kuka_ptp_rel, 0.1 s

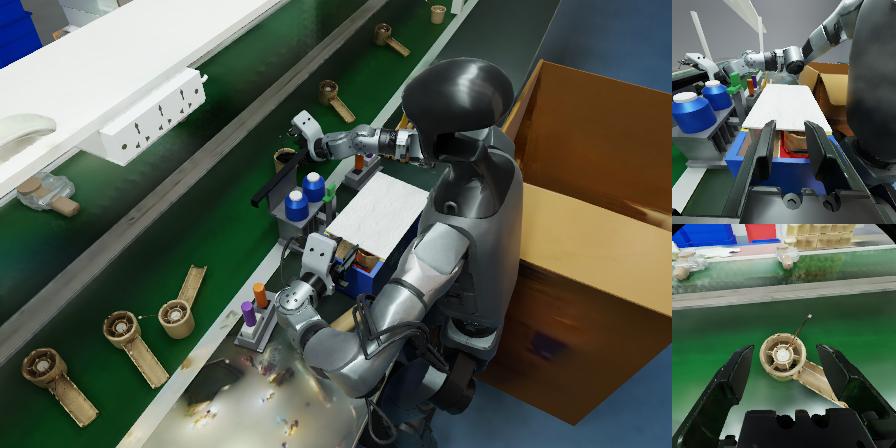R joints -59 -31 23 32 55 24 -18, 472 -177 68, 90 -2 -44, -6 -100 -7, 70. L joints -28 86 -52 -14 -69 -32 -62, 173 76 138, -7 -100 -6, -100 7 2, 31. Camera -78 568 801, 33 -59 -74, -87 -48 0

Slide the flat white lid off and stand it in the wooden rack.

R: PTP_REL {A1 -0.14, A2 -0.03, A3 0.16, A4 -0.21, A5 -0.16, A6 0.52, A7 -0.27}
R: GRIP(41.9)
L: PTP_REL {A1 0.10, A2 0.14, A3 0.13, A4 -0.10, A5 -0.09, A6 0.00, A7 -0.01}
L: GRIP(29.9)
